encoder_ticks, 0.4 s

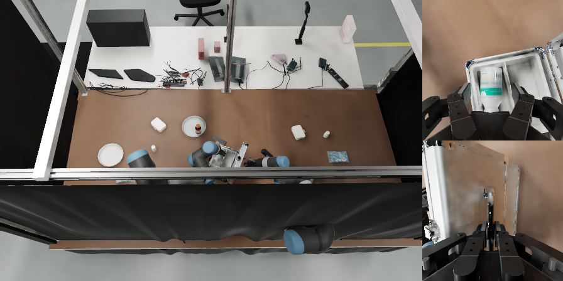R joints -173 -126 148 -135 -52 36, 247 -82 233, 24 65 -72, -25 -68 -69, 10. L joints -242 -97 134 -149 -79 -26, 373 94 173, 35 -23 -91, -55 -84 1, 58. Camera -493 146 2055, 45 0 -89, 1 -100 0
75,610,3730,511,1456,2453,10,-703,945,3572,351,1155,1748,58

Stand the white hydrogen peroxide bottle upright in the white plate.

75,610,3730,511,1456,2453,0,-705,954,3572,344,1162,1743,43
